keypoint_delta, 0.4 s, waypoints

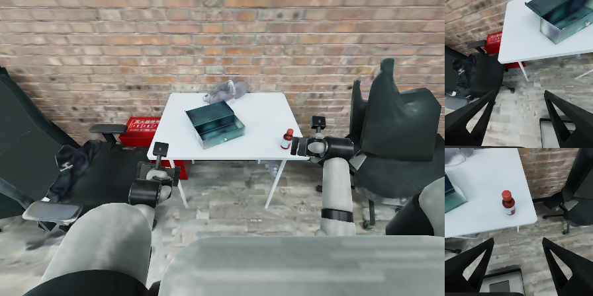R 324 511 482, 13 70 70, 98 -1 -17, 89. L -224 532 391, -16 64 75, 97 24 1, 89. Base. Camera 661, 0 73 69, 100 0 0

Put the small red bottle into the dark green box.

R500500500 L500500500505501500496499500 B518505500
